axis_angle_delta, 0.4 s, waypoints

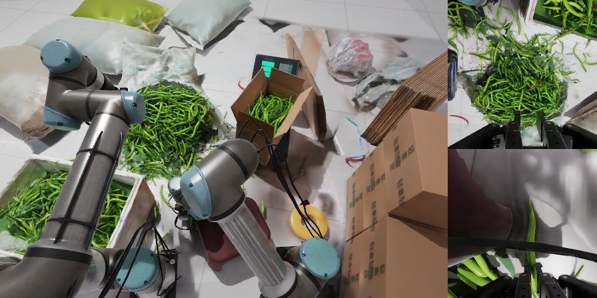R 312 166 30, -1 -7 -100, 5 100 -7, 9. L 503 359 621, 45 0 -89, 0 100 0, 25. Camera -136 21 1228, 57 -3 -82, -5 -100 0

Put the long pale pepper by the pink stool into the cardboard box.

right position: 10.7 -1.6 11.7; rotation: 0.32 -0.10 -0.94 7.5
left position: 0.0 0.0 0.0; rotation: -0.79 -0.51 0.35 0.1; gripper: 2.5
